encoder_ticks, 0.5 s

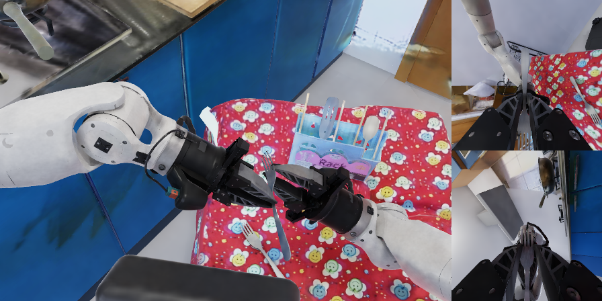R joints -33 -38 -6 -84 135 46 68, 379 -44 279, 9 87 48, -15 49 -86, 23. L joints 5 -30 0 -117 -4 -32 -32, 325 -37 292, -8 -87 -49, -16 50 -85, 8. Camera -15 -31 849, 60 10 -79, 17 -99 0
1671,1613,1980,1091,3588,2569,2822,23,2108,1702,2046,717,1998,1684,1684,8

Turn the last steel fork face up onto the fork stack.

1657,1637,1980,1082,3597,2565,2828,38,2108,1702,2046,717,1998,1684,1684,1
